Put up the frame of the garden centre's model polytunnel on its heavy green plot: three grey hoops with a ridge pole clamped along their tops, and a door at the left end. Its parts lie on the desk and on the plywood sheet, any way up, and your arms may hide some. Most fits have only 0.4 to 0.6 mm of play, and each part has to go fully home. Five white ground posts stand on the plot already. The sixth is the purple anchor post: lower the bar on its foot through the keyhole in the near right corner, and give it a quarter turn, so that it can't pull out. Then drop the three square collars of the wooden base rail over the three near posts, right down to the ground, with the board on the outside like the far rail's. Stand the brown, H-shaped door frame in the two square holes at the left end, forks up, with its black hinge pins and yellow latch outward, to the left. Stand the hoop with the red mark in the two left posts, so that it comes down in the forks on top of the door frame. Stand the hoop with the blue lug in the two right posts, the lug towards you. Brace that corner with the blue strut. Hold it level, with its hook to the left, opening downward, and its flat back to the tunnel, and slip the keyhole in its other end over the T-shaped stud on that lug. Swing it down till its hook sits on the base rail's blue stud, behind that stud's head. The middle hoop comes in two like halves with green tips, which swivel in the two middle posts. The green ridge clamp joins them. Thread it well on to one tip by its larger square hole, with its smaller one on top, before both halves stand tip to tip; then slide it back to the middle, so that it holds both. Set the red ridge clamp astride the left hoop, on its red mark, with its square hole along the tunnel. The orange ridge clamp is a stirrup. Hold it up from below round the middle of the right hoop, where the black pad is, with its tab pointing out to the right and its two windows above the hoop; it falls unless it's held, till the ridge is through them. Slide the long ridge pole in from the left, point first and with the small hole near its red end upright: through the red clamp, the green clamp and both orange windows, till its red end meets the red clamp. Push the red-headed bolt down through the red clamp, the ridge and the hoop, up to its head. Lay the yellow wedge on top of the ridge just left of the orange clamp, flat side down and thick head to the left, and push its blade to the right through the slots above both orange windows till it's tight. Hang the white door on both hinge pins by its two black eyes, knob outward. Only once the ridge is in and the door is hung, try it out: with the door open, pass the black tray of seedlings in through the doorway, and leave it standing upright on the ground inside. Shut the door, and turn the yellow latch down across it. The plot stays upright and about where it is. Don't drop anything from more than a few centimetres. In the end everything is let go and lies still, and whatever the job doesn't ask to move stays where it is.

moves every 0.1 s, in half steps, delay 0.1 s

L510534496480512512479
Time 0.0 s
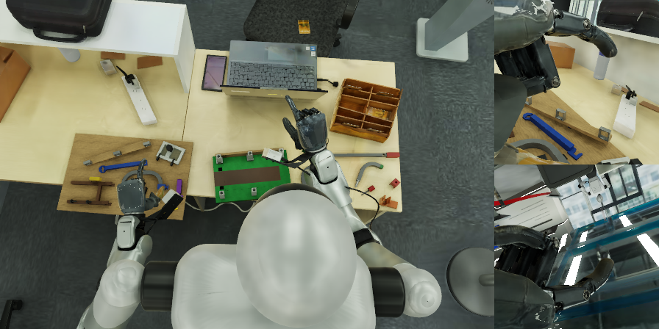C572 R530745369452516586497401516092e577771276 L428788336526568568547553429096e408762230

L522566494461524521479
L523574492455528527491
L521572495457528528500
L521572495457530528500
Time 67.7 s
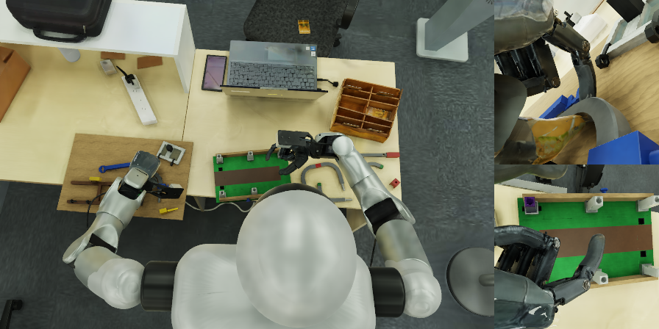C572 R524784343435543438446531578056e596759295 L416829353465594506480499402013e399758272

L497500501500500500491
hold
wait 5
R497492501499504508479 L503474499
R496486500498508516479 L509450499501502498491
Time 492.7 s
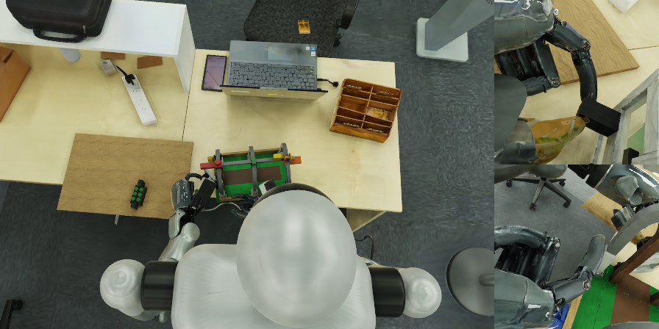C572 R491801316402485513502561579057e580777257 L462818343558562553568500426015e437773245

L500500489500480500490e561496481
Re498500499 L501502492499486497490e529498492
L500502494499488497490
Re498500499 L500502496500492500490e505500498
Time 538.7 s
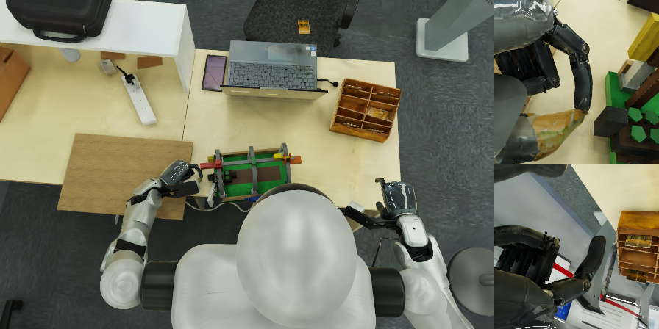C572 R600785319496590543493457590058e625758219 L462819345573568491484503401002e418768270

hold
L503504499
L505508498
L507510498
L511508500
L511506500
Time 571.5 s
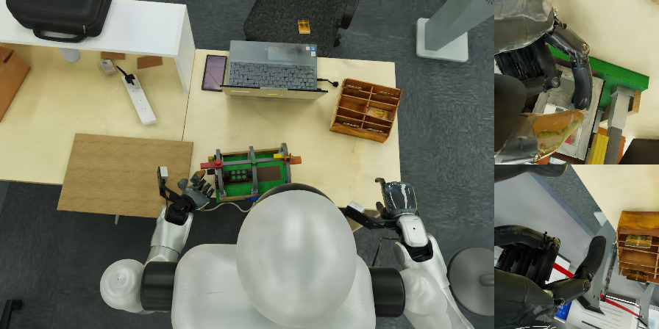C572 R600785319496590543493457590059e625758219 L462813349558475578475404488010e434773249

L439432448535524536540
L444440452537526538540
L452450459537524538529
L458456466538524539512
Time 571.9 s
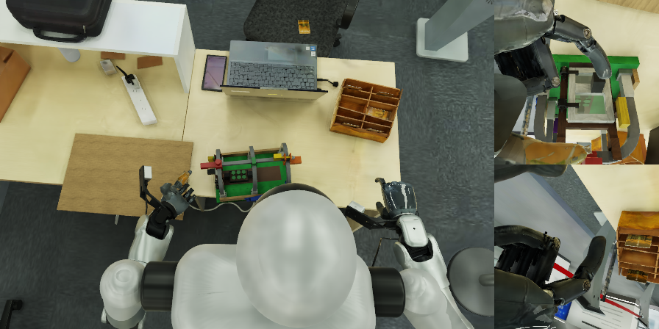C572 R600785319496590543493457590059e625758219 L452799341575473560493406466066e420769239

L473468476537526536500e429470494
L482476484537526536500e437474507
L496492494538526539500
L506500502538526539500
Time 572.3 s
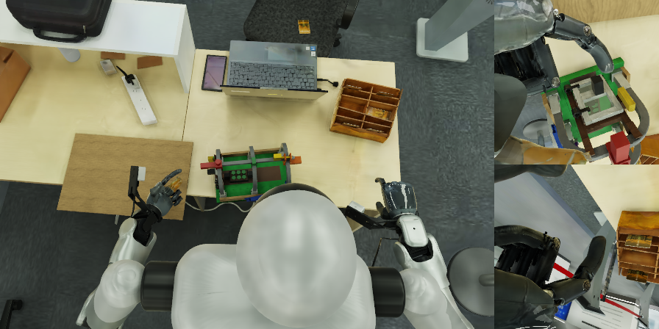C572 R600785319496590543493457590059e625758219 L448792337591480537507420440071e408765239

L520512514537526536500
L530520523540526535500
L543530532541526533500
L549536539541524533500
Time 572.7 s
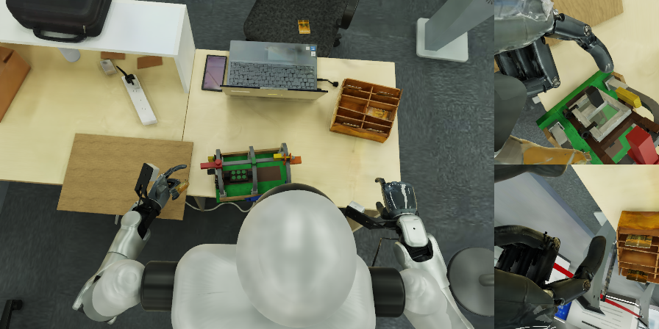C572 R600785319496590543493457590059e625758219 L453796339599499516512443419071e406765248

L556540544538522530500
L560542545534522528500
L538520530520512514500
L514498519506502502500
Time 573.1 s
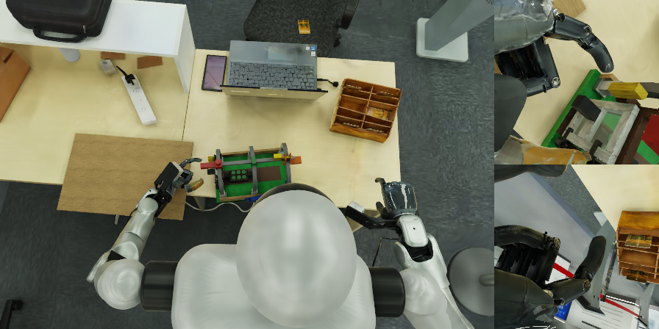C572 R600785319496590543493457590059e625758219 L463805345598518502508466406071e411768262

L500498504
hold
hold
hold
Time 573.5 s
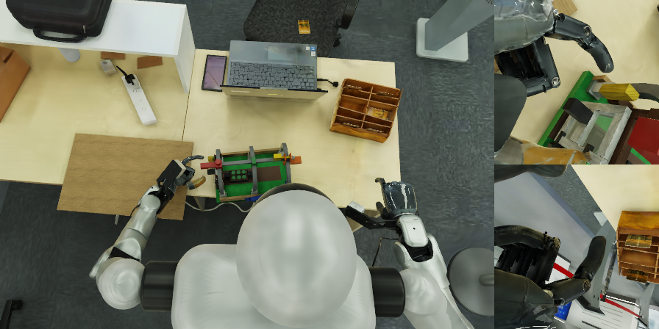C572 R600785319496590543493457590059e625758219 L464805347598518501507467406071e413768264

L506498500
L510498502
L512496503
L508498501
L510498502
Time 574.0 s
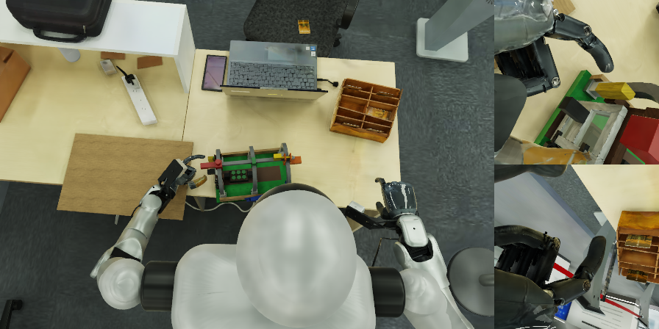C572 R600785319496590543493457590059e625758219 L465804347598518502508467406071e413768264

L513498501
L514496501
L511498500
L508498501
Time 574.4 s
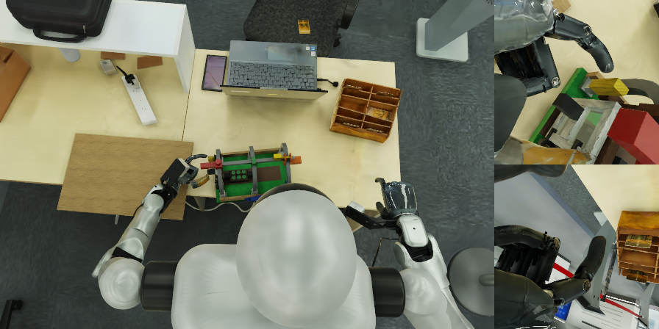C572 R600785319496590543493457590059e625758219 L467804347598518502508467406071e414768264

L510496502
L514496501
L511498500
L511498500
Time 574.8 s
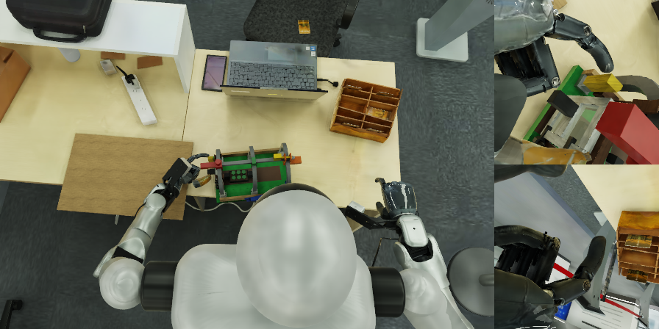C572 R600785319496590543493457590059e625758219 L469804348598518502508467406071e415769264

L510496502
L514496501
L510498502
L507498494
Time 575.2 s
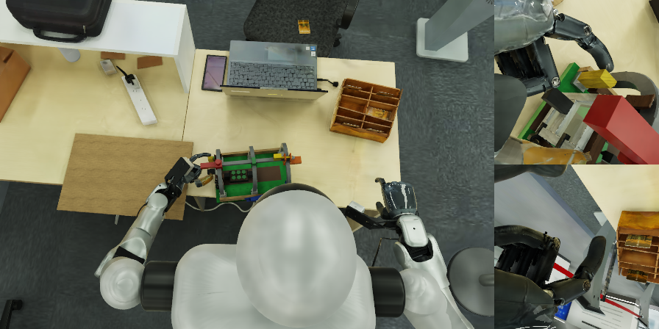C572 R600785319496590543493457590059e625758219 L470803348598518502508467406071e416769264

L502500490
L500502489
L500502489
L501500487
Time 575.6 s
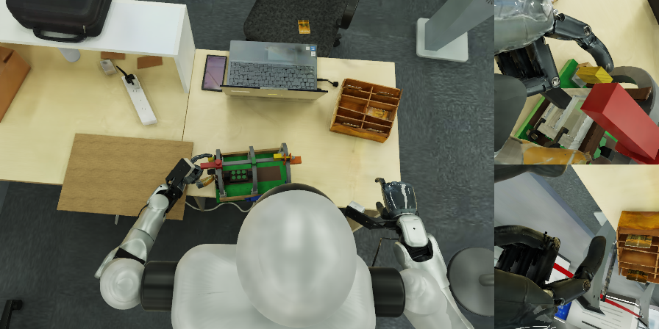C572 R600785319496590543493457590059e625758219 L471802347598517502508467406071e416769263

L500502489
L500502489
L499500487
L498500488
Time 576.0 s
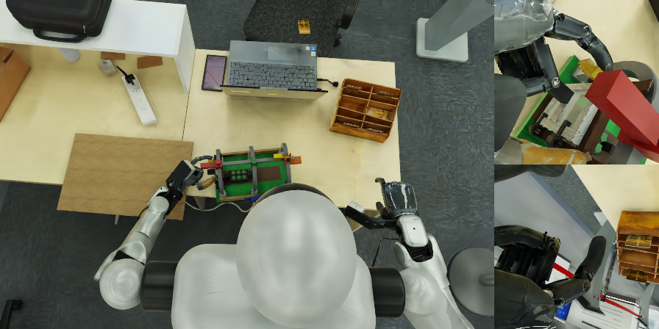C572 R600785319496590543493457590059e625758219 L472802345598517502508467406071e415769262

L498504488
L501504487
L500504489
L500504489
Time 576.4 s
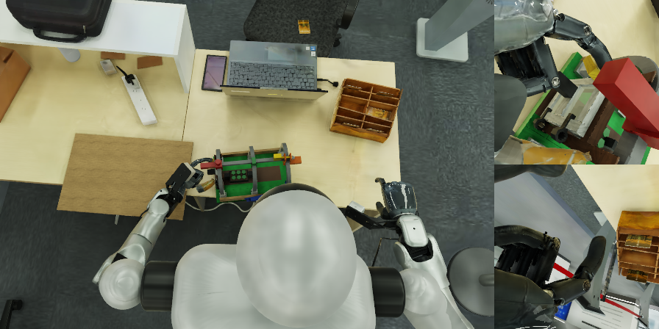C572 R600785319496590543493457590059e625758219 L472802343598518502508467406071e415769260

L501504487
L500504489
L500506489
L500506489
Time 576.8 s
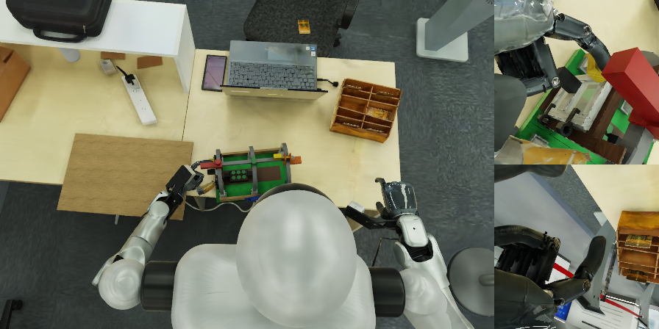C572 R600785319496590543493457590059e625758219 L472803342598518502508467406071e414769259

L500506489
L500506489
L500508489
L502508490
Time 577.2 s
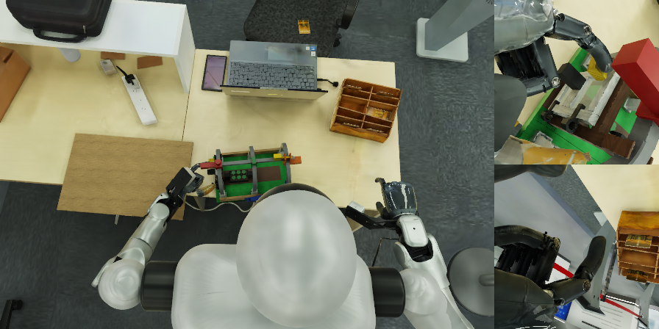C572 R600785319496590543493457590059e625758219 L472804340598518502508467406071e414769258

L501510492
L499510491
L501508492
L502508494
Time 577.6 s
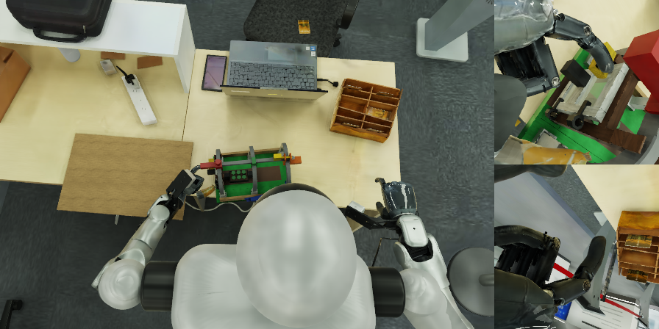C572 R600785319496590543493457590059e625758219 L472805339598518502508467406071e414769257

L502508494
L502508494
L502508494
L501506496
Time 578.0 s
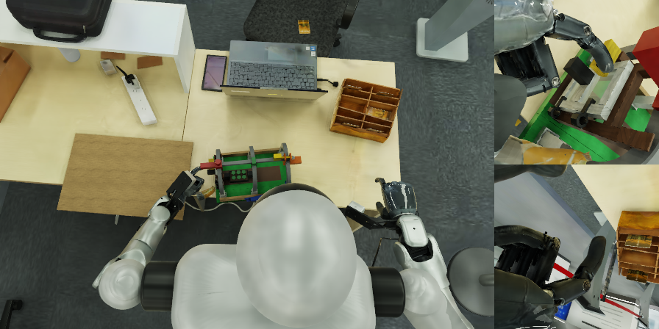C572 R600785319496590543493457590059e625758219 L472806338598518502508467406071e415769257

L501506496
L501506496
L501504496
L501504496
L501504496
L501504496
L501504496
L493492497
L484478496
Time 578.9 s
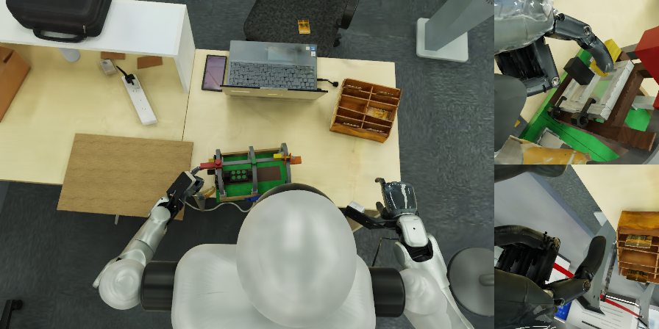C572 R600785319496590543493457590059e625758219 L472806338598518502508467406071e414769257

L454458503505500504460
L430442513510498508460
L424432524516498515460
L431426527520498521476
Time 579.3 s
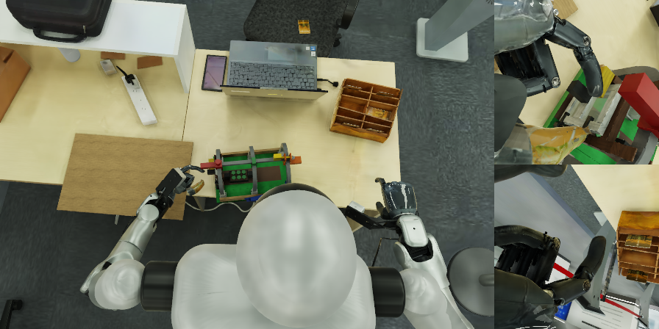C572 R600785319496590543493457590059e625758219 L463797339598522503509471405027e407766255

L467420534532496532486
L502420539539496541500
L544426541544496541505
L569436542544496541500
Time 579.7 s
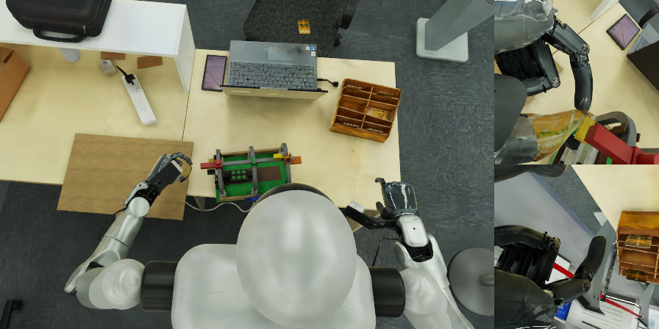C572 R600785319496590543493457590059e625758219 L459783346589544513517496401003e401762256

L603450539541498538500
L619460536542498536500
L626472529536498529500
L622480525530498523500
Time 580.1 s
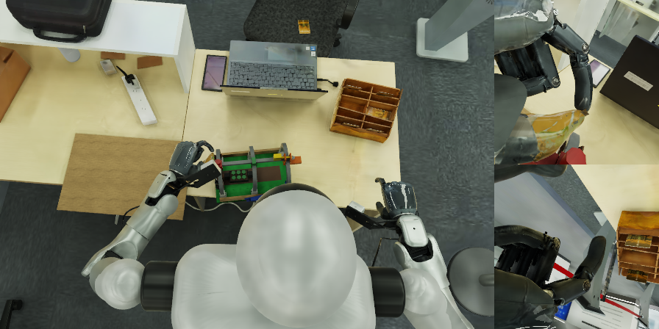C572 R600785319496590543493457590059e625758219 L478777353571563530515529405003e410766265

L601490516522498515500
L583494513516500508500
L572502507510500506500
L571506505507500505500
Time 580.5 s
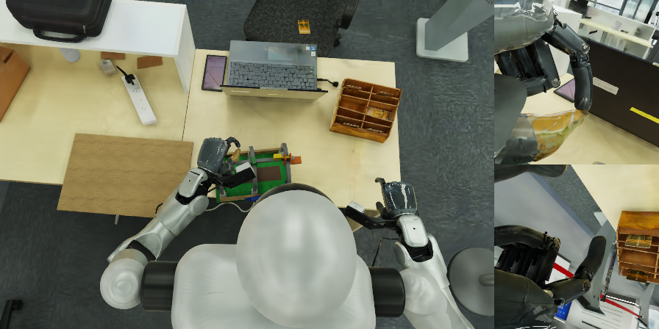C572 R600785319496590543493457590059e625758219 L497777356563567540511544411003e424770271

L570510502507500503500
L568512503507500503500
L570512502506500502500
L570510502506500502500
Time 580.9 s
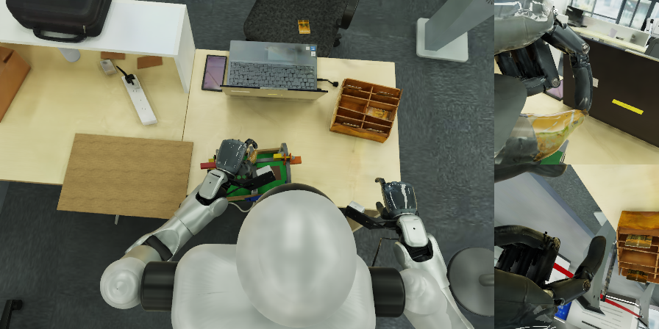C572 R600785319496590543493457590059e625758219 L510781356559568544509548413003e435771274

L545502501
L516494502
L501494503
L499496502
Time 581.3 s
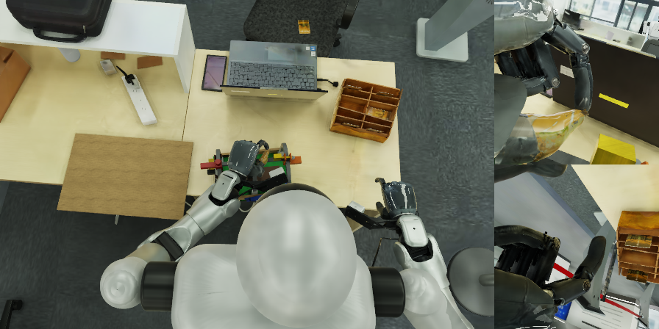C572 R600785319496590543493457590059e625758219 L518783356559567545509550414003e441770275

L499496502
L499496502
L499496502
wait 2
L501502498
L502504494
L503506493
L504508491
L502510490
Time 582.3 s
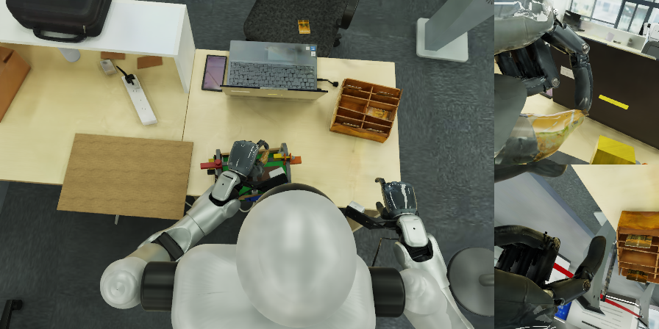C572 R600785319496590543493457590059e625758219 L518782355559567545509550414003e441770275

L503512488
L504510491
L504508491
L504508491
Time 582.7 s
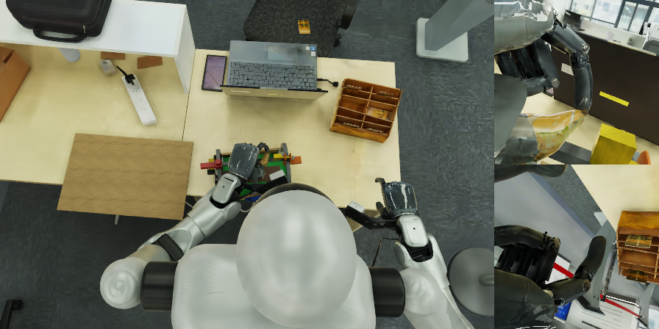C572 R600785319496590543493457590059e625758219 L518784354559567545509550414003e442771274

L504510491
L507508494e513502488
L510504497e516502491
L512504496
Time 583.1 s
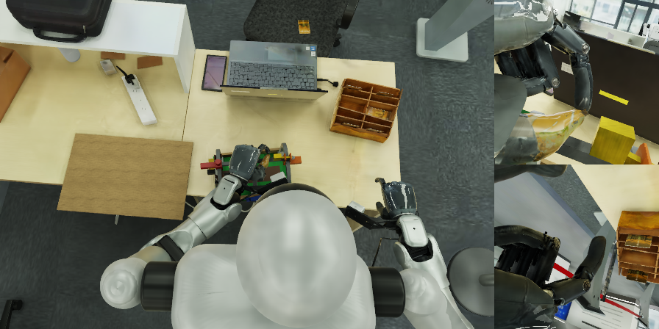C572 R600785319496590543493457590059e625758219 L519785353559567546509550414003e443771273

L512504496
L512502498
L511500500
L511500500
